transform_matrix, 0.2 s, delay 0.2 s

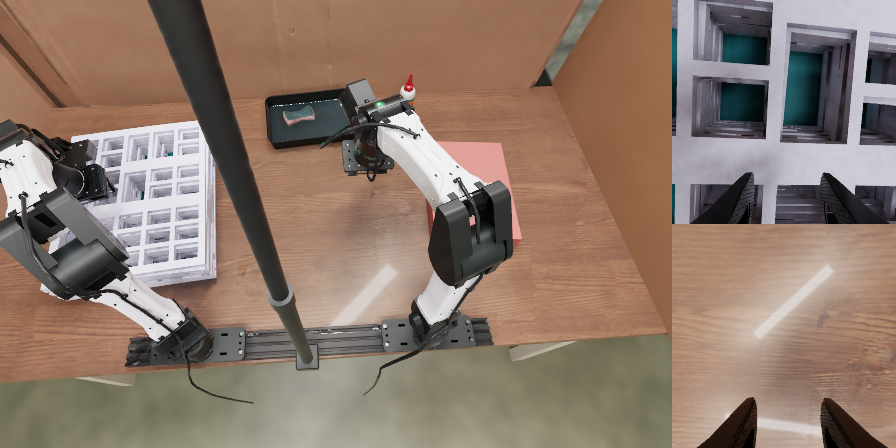R 340 -127 186, 31 3 -95, 3 -100 -2, 35. L 317 451 168, 36 -7 -93, 15 -98 13, 35. Camera -162 -45 873, 47 -2 -88, -5 -100 -1
right matrix: 0.950 0.030 0.310 0.340 0.022 -0.999 0.029 -0.127 0.311 -0.021 -0.950 0.186; gripper: 0.035
left matrix: 0.921 0.154 0.358 0.317 0.191 -0.979 -0.068 0.451 0.340 0.131 -0.931 0.168; gripper: 0.035

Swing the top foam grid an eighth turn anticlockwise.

right matrix: 0.985 0.027 0.170 0.368 0.025 -1.000 0.013 -0.103 0.170 -0.009 -0.985 0.197; gripper: 0.034
left matrix: 0.974 0.136 0.181 0.334 0.138 -0.990 0.001 0.500 0.180 0.024 -0.983 0.166; gripper: 0.034
